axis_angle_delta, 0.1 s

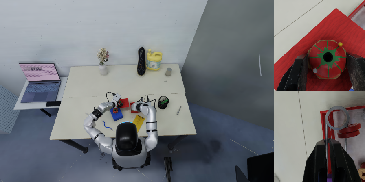R 387 -101 95, 57 -20 -80, -81 6 -59, 2. L 385 77 125, 51 -47 -72, -67 -74 1, 44. Camera -195 -49 1213, 54 -1 -84, -5 -100 -1

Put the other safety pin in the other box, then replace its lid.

right position: 0.2 0.5 0.1; rotation: -0.85 -0.52 0.03 5.1; gripper: 0.0
left position: 0.0 0.0 0.0; gripper: 0.0
